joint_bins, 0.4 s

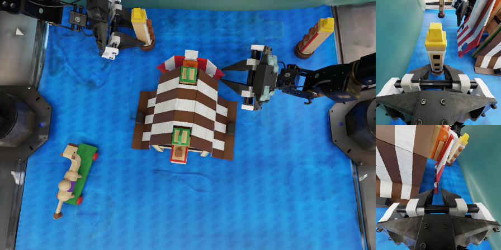R joints -16 8 60 4 -41 -29, 123 -90 55, 30 83 -46, 91 -10 41, 19. L joints 57 14 47 76 -48 -32, 237 139 50, 2 -87 -50, -100 -1 -2, 31. Camera -138 9 678, 20 0 -98, 1 -100 0

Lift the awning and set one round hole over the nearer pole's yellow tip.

125 135 120 128 126 120 78 128 128 128 128 128 128 0
